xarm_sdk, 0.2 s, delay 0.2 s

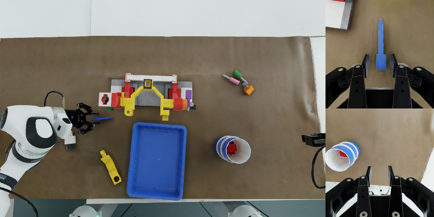R 430 -455 307, -1 0 -100, 9 -100 0, 36. L 511 318 25, 4 -51 -86, -99 -10 1, 40. Camera 459 2 858, 12 0 -99, -1 -100 0
right.set_servo_cartesian([429.6, -454.7, 307.4, -179.9, 0.4, 5.0])
right.set_gripper_position(347)
left.set_servo_cartesian([511.3, 317.6, 24.6, 179.2, -30.7, -83.7])
left.set_gripper_position(389)

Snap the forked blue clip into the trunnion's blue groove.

right.set_servo_cartesian([429.7, -454.8, 307.6, -179.9, 0.4, 5.0])
right.set_gripper_position(350)
left.set_servo_cartesian([509.0, 318.0, 22.8, 179.7, -30.4, -84.1])
left.set_gripper_position(393)
